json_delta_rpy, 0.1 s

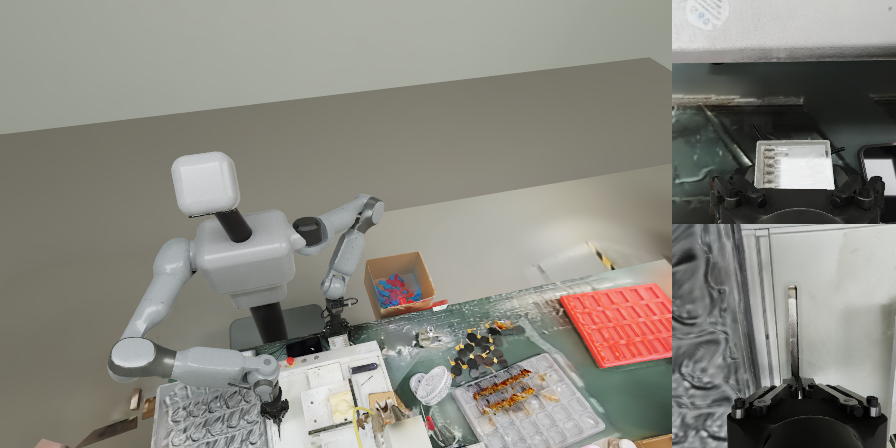R 466 9 156, 26 -2 -97, 4 100 0, 6. L 180 285 7, 50 0 -87, 0 -100 0, 89. Camera 775 141 1547, -63 14 -77, 22 98 0

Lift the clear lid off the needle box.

{"right": {"grip": 0.04}, "left": {"position": {"x": -0.1, "y": 0.2, "z": -1.1}}}
